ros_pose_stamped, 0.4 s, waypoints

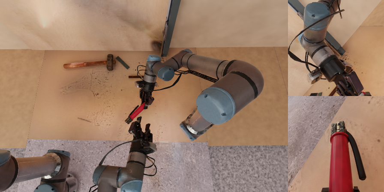R 225 -150 77, -56 47 -68, 81 15 -57, 33. L 105 -88 277, 73 -52 -44, -66 -39 -64, 60. Camera -16 -32 1103, 28 -13 -95, -43 -90 0
right_pose: {position: {x: 0.2246, y: -0.1499, z: 0.0767}, orientation: {x: -0.650, y: -0.646, z: 0.037, w: 0.399}}
right_gripper: {position: 0.0329}
left_pose: {position: {x: 0.1046, y: -0.0884, z: 0.2770}, orientation: {x: -0.646, y: 0.549, z: -0.528, w: 0.048}}
left_gripper: {position: 0.0599}

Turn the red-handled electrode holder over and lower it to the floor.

right_pose: {position: {x: 0.2352, y: -0.1269, z: 0.0675}, orientation: {x: -0.592, y: -0.719, z: -0.020, w: 0.364}}
right_gripper: {position: 0.0000}
left_pose: {position: {x: 0.1047, y: -0.0883, z: 0.2768}, orientation: {x: -0.646, y: 0.549, z: -0.527, w: 0.048}}
